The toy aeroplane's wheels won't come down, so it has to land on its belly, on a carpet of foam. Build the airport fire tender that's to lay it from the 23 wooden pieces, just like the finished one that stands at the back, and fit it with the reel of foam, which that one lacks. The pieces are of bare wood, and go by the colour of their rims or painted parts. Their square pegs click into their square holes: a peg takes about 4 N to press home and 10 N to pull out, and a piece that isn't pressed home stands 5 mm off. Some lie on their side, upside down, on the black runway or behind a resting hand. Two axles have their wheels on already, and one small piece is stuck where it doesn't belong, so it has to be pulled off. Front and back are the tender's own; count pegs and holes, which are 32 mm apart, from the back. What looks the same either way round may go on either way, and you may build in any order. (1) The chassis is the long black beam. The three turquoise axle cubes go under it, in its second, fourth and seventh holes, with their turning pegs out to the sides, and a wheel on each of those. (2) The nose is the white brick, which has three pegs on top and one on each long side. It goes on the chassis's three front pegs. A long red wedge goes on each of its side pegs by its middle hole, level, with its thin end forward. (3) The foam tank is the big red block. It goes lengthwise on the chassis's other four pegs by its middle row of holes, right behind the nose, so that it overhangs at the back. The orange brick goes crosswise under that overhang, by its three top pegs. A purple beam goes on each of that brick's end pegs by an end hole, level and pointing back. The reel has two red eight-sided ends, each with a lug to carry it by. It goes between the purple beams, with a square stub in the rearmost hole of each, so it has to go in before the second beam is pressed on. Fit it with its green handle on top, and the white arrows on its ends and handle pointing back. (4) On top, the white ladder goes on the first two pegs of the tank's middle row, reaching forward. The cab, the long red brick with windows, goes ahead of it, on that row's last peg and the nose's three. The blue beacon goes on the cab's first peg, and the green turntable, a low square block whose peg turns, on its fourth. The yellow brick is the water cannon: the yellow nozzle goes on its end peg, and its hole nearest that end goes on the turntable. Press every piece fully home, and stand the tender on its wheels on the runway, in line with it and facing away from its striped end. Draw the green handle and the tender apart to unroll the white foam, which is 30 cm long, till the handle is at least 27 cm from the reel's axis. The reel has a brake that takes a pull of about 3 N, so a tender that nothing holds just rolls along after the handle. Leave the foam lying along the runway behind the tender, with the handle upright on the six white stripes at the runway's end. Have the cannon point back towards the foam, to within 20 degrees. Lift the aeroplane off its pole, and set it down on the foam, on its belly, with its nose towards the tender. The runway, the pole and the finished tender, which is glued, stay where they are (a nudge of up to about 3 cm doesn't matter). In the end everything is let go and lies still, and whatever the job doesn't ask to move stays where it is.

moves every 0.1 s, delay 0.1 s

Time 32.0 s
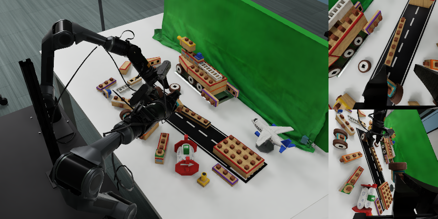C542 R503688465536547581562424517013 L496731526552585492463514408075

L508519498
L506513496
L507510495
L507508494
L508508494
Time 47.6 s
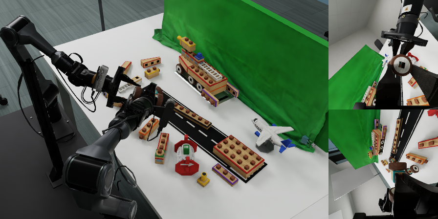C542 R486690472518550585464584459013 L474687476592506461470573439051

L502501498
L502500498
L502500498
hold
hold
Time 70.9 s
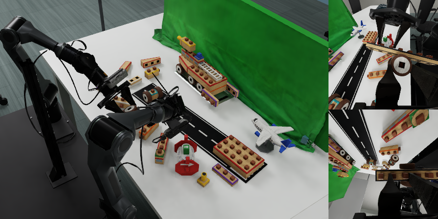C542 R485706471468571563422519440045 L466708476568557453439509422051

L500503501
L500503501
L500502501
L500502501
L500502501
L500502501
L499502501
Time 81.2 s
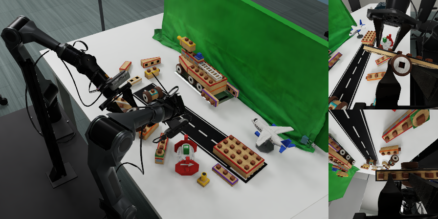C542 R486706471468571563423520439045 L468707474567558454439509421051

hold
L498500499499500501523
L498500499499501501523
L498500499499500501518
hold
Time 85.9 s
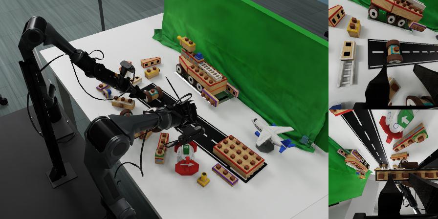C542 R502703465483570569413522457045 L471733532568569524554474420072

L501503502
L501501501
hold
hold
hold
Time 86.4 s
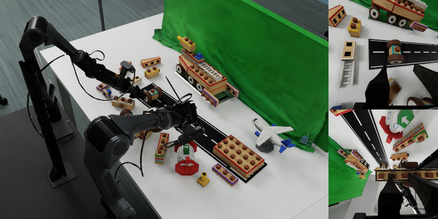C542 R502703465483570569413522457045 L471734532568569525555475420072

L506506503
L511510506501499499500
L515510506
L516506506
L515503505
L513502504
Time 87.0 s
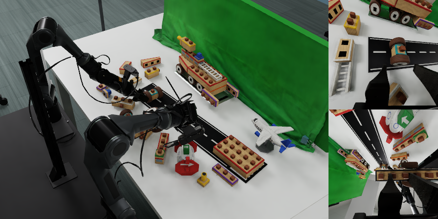C542 R502703465483570569413522457045 L474739534567570526556476421072

L512501504
L511501504
L511501504
L511500503
L509498502
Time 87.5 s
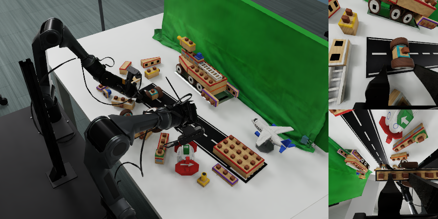C542 R502703465483570569413522457045 L477743535567570526556476421072

L507496501
L505495501500501498460
L505495501500501498460
L505496501500501499460
L504496501500500499460
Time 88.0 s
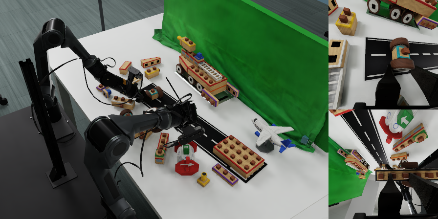C542 R502703465483570569413522457045 L478743535567570525555475421051

L503496501500500499460
L502497500500500499460
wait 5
L500493500
L500487500
L500482500
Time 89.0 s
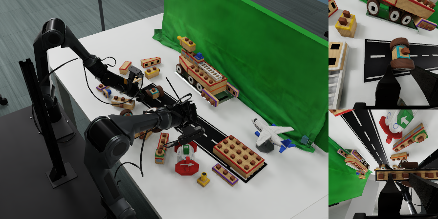C542 R502703465483570569413522457045 L479741535568569525555475420051

L500480500
L499487500
L499493500
L499498500
hold
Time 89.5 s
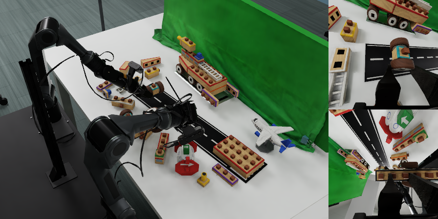C542 R502703465483570569413522457045 L479736536568569525555475420051

L500498500
L500498500
L499498499
hold
hold
hold
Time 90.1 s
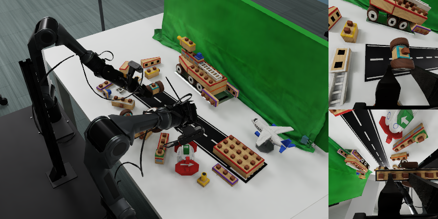C542 R502703465483570569413522457045 L479736536568568525555475420051

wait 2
R504489502501501499490
R507479505502501499490
R510466507503502497490
R511459508504502496490
R509457506503502496490
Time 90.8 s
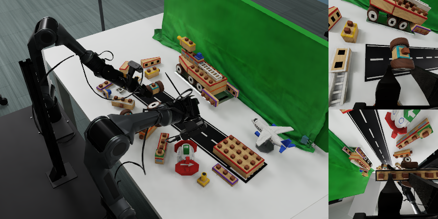C542 R505697467486568572412525460045 L479735536568568525555474421051

R508456505503503496490
R507455503503503496490
R507455502503503496490
R508457505503501491490
R511458507503500486490
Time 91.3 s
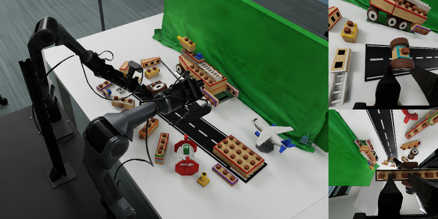C542 R509677470493564576412532465045 L479735536568568525555474421051

R517476516502495475490
R521493525502490467490
R524511530500487462490
R526521532498486460490
R523528531496485459490
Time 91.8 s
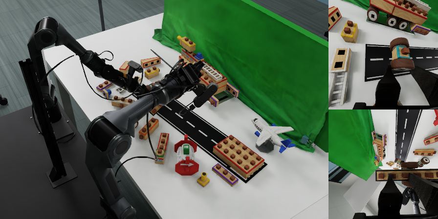C542 R514673477507561579433562459045 L479735536568568525555474421051

R520530530494484458490
R517529528493483457490 L503491508501499498490
R514527527492483457490 L505482515501498497490
R511525526492483456490 L509465526502497493490
R509523526492483456490 L513450535503497490490
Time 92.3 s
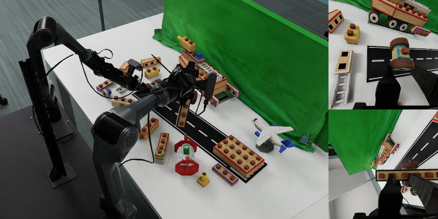C542 R519685488521558579486581443045 L479733538569568526556474421051

R506521524491483456490 L511439542505496488490
R503519524491483455490 L507435544507496488490
R500516523490482455490 L502438542508497490490
R498515522490482455490 L498441539508497491490
R496511520491484458490 L497457527506498494490
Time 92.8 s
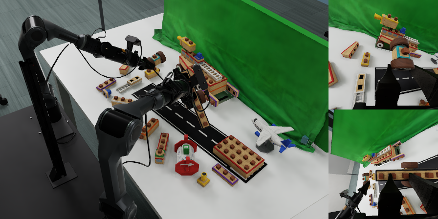C542 R519695497533552579549562439045 L481708557576553536557470423051

R494509518493485461490 L498472516504499496490
R490507519493484460490 L499480511504500498490
R487506519492484458490 L499480511504500498490
R484505519492483455490 L492462522507498496490
R482505518492484455490 L486445533510496494490
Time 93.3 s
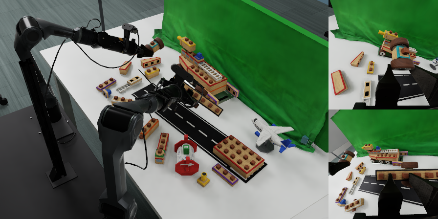C542 R515700503538543582582525449045 L479700562578550539557471423051

R478503517493484455490 L486435527520501498490
R476502516493484454490 L489435516529508503490
R472500515494484454490 L504454492536518511490
R470499514495484453490 L517472474540526517490
R466497512496484453490 L526487461543530520490
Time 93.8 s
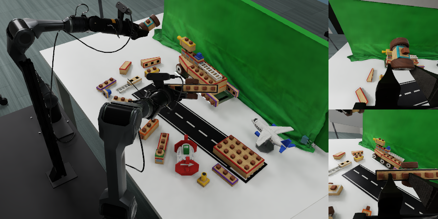C542 R506704507539530587590470470045 L476679568581538545548501412051

R464496511497484454490 L530494452543532520490
R461495509498485454490 L528497450544531519490
R458495507499486455490 L526500452545531518490
R457494504501487456490 L524502453546530517490
R456494502502487458490 L523503453546530515490
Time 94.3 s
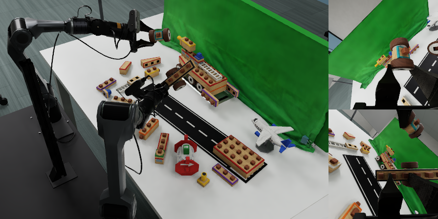C542 R490705510532512594557418492045 L487678547588540528493567426051

R463494501503489465490 L521502452546529513490
R468494501503491471490 L519501452547530512490
R479494501503494482490 L510499459535522508490
R487494501503496490490 L502498466523515505490
R492495502503497495490 L498498477510507502490
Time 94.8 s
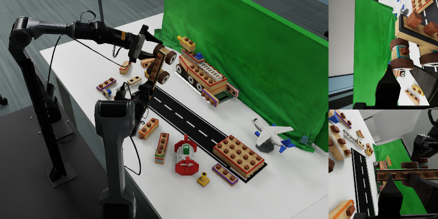C542 R480705509524503597528404496045 L492679530589542518462590478051

R493496502503497497490 L496497484504503500490
R493496502503498497490 L498498491
R494497502502498497490 L499499495
R495498502502498498490 L500500497
R496499501 L500500497
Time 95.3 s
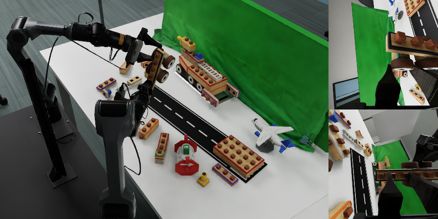C542 R480704509523500597525403494045 L490678525589542517461591486051

R497499501 L501499497
L501499497
L501499498
L501499499
hold
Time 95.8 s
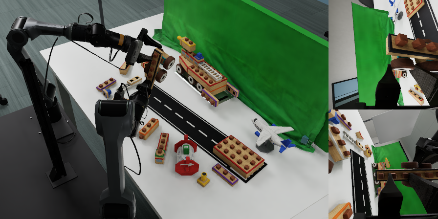C542 R479704510522499598525403494045 L490679525589542516461591485051

hold
L500497501499501498490
L499495503499501497490
L498495501
L497496499500501498490
L497497499
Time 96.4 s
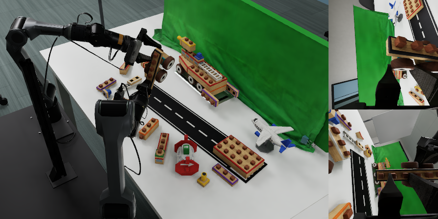C542 R479704510522499598525403494045 L490678524590541514461591485051

L498498499
L498499498
hold
hold
hold
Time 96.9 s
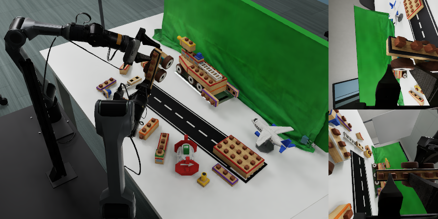C542 R478704510522499598525403494045 L489678524590540515462591485051

hold
hold
L502499502
L503498505
L504498506
L502498503
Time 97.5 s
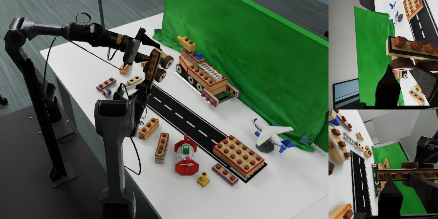C542 R478704510522499598525403494045 L489678524591540514462591486051

L500499500
hold
L500499499501500500490
L499499498
L499499498
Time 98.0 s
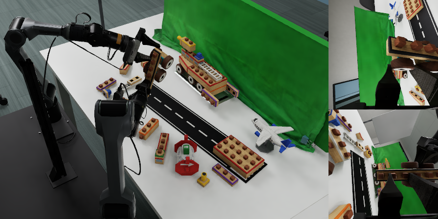C542 R478704510522499598525403494045 L489677524591540514462591486051

L499499498
hold
hold
hold
hold
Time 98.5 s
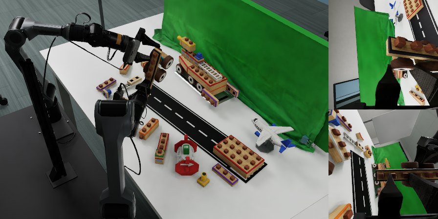C542 R478704510522499598525403494045 L489677524591540515462591486051

L501499502
L502499505
L503498506
L501499503
L500499500
L500499500
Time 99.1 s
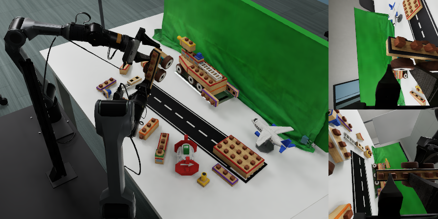C542 R478704510521499598524403494045 L489677524591540513462591486051

L499499499
L498500498
L498500498
L499500498
hold
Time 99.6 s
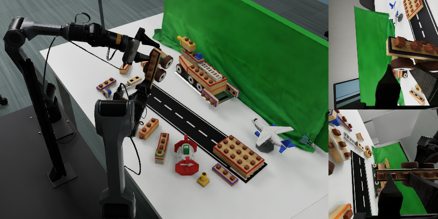C542 R478704510521499598524403494045 L489677524591540515462591486051

hold
hold
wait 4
L499500497
L498500496
L498500496
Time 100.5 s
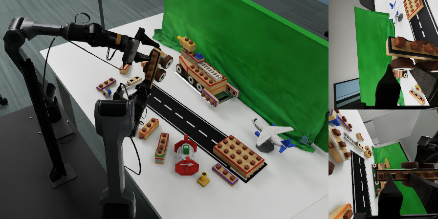C542 R478704510521499598524403494045 L489677524591540515462592486051

L498500495
L498501495
L498501494
L499501495
L499501495
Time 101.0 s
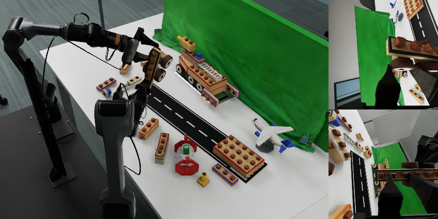C542 R478704510521499598524403493045 L488677524591539516462592486051

L499501495
L499501495
L500501495
L500501495
L500501495
L500502495
L500502496
L500501496
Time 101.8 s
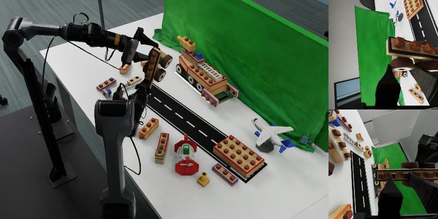C542 R478704510521499598524403493045 L488677524591540516462592486051

L501501496
L500502496
L500501496
L501501496
L505502502
L508502507
L508501509
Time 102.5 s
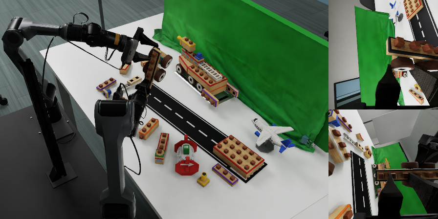C542 R478704510521499598525403493045 L488677523591540515462592486051

L510501512
L510500514499499499490
L510499516
R499498500 L507499512
R499498500 L504498509
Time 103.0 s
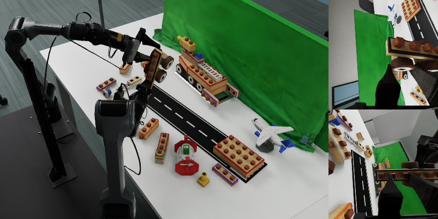C542 R479704510522500598525403494045 L489678524591541511461591487051

R498498500 L503498509500497499490
R498498500 L502498508
R498498500 L501498506
R498498500 L502499507
R499498500 L502499507
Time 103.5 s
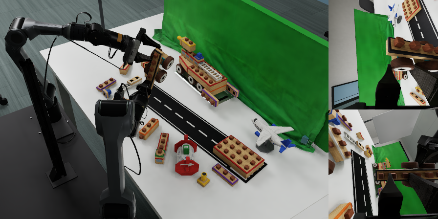C542 R479704510522500598525403494045 L489678524591541512461591487051

R499498500 L502499507
R499498500 L502499507
R499498500 L502499507
R499498500 L502499507
L501499507
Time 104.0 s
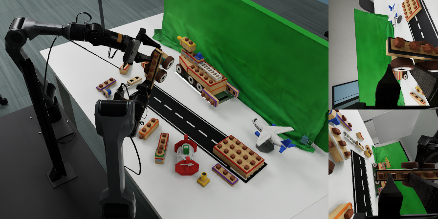C542 R479704510522500598525403494045 L490678523591540512461591486051

L501499507
L501499506
L501500506
L501500505
L501500504
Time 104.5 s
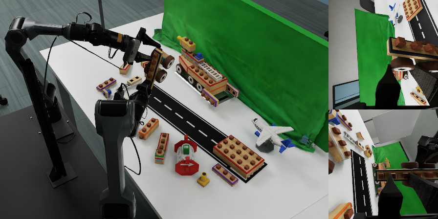C542 R479704510522500598525403494045 L490677524591540513462591486051

L501501502
hold
hold
hold
hold
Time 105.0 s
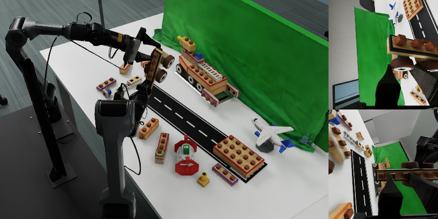C542 R479704510522500598525403494045 L490678525591540513462591486051

hold
hold
hold
L500500500
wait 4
L503501504
L505501507
L506501508
L505500505
L504499504
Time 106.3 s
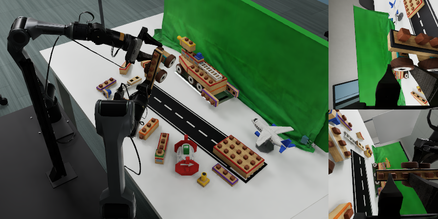C542 R479704510522500598525403494045 L491678527591540513461591487051

L504499505
L505499506
L505500507
L504500504
L502500501
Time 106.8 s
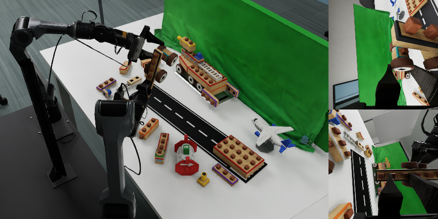C542 R479704510522500598525403494045 L493678529591540513462592486051

hold
hold
hold
R496499502500496504490 L496503510496497502490
R493497504500492507490 L492505522493493504490
R489496507499487515490 L483511540487485508490
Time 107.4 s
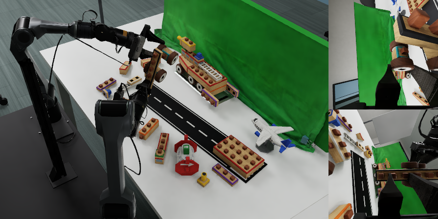C542 R478703510520499598527404494045 L493678532591540515462591484051

R487496508497483520490 L475515553482479511490
R488500505492482524490 L465518562480473512490
R491504502488481525490 L459519565480471512490
R501509498483486524490 L456530551482472513490
R509513495480490522490 L455540536484475515490
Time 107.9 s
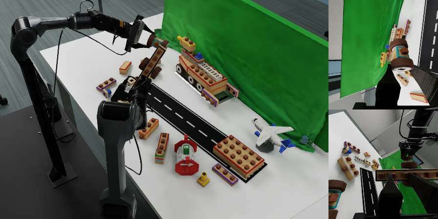C542 R473701512496507600553416508045 L481682556577555532464579451051

R514514494482496517490 L472552498490490515490
R516514493485500512490 L487562467495504516490
R513510495490502507490 L495564445499515515490
R509507498494502503490 L497559437502520513490
R507504499497502501490 L493555437503521511490
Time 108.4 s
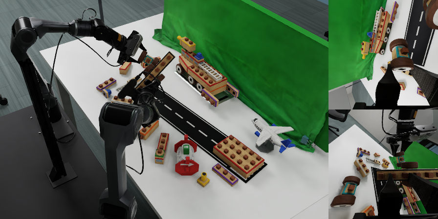C542 R476704510486524596567431527045 L473706548562573528449565443051

R506503500 L488553437504522510490
R506503500 L485537445503518508490
R506503500 L485520453502513505490
R505502500 L490504469502507502490
R504502500 L493497480501503500490
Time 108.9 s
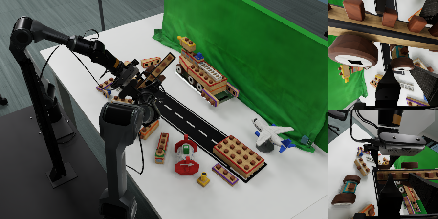C542 R477705510487526596567431528045 L470719526560579516431560459051

R502501500 L494498490
L493501495
L492503498
L492503498
L492503498
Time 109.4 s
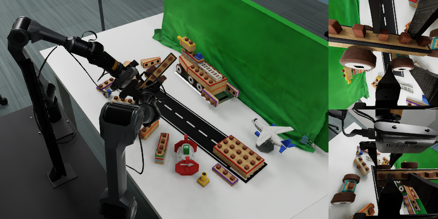C542 R477705510488526596567431527045 L470718525561577516433562460051

L492503498
L494503498
L496503499
L498501499
hold
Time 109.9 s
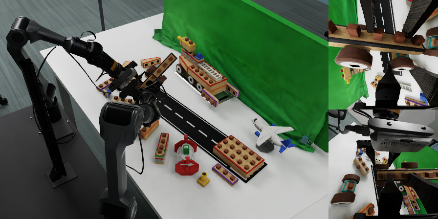C542 R477705510488526596567431527045 L468718524560579516431560460051

hold
hold
hold
L499501501497497502490
L497501502493494503490
L498498499494495503490
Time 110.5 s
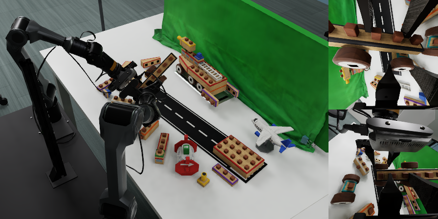C542 R477705510488526596567431527045 L467719524558580516430559459051

L500494497496497501490
L502493497
L503493497
L504494498
L504494499
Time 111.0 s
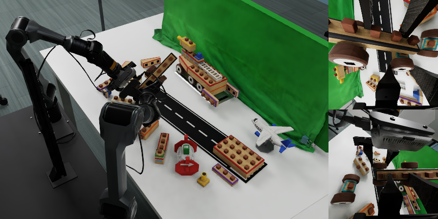C542 R477705510488526596567431527045 L466719523555582515430555454051

L504494500
L504494500
L504494500
L503496500
L502498500
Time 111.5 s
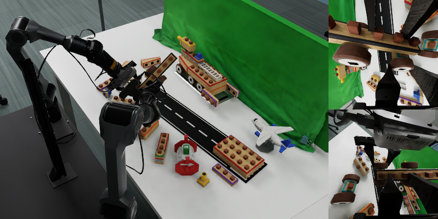C542 R477705510488526596567431527045 L467718523556582515431556454051

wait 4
L500499499
L499498497
L499498496
L499498497
L499498497
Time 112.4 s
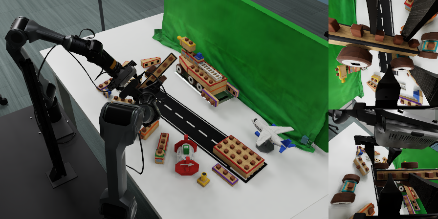C542 R478705510488526596567431527045 L467717522556582514431556453051

L500498497
L500499498
hold
hold
hold
